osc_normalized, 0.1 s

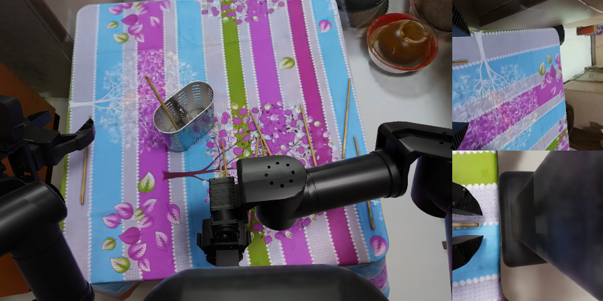R 141 14 28, -35 2 -94, 4 100 1, 24. L 469 319 117, 76 -25 -60, -29 -96 4, 94. Camera 151 10 769, 30 -3 -95, -9 -100 0

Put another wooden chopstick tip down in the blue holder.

[0.004, -0.001, -0.017, -0.008, -0.001, 0.000, 0.61, 0.000, 0.000, 0.000, 0.000, 0.000, 0.000, -1.00]
